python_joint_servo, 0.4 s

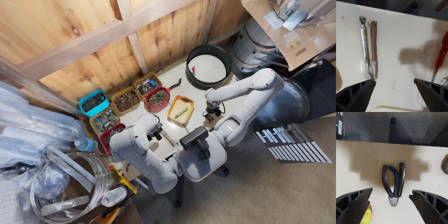R joints -114 37 74 -138 -33 -32 32, 168 -310 76, -20 -5 -98, -4 100 -4, 61. L joints 119 84 -108 -131 -26 -21 -22, 235 121 134, -13 -2 -99, -18 98 0, 56. Camera 27 151 1258, 26 -16 -95, -53 -85 0
right.servo_j([-1.988, 0.649, 1.286, -2.404, -0.567, -0.563, 0.566])
right.gripper.move(0.061)
left.servo_j([2.080, 1.465, -1.882, -2.290, -0.452, -0.366, -0.387])
left.gripper.move(0.056)

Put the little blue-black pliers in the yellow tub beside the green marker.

right.servo_j([-2.175, 0.559, 1.347, -2.367, -0.650, -0.487, 0.610])
right.gripper.move(0.062)
